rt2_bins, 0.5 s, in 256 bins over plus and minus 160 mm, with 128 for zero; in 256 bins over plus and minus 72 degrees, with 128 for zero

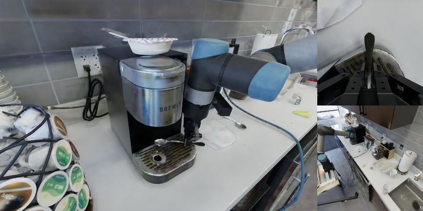R 613 325 71, 9 4 -100, -86 51 -6, 11. Camera 349 619 411, 72 -49 -48, -56 -83 0

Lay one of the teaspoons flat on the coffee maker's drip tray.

0 128 128 128 128 128 128 254
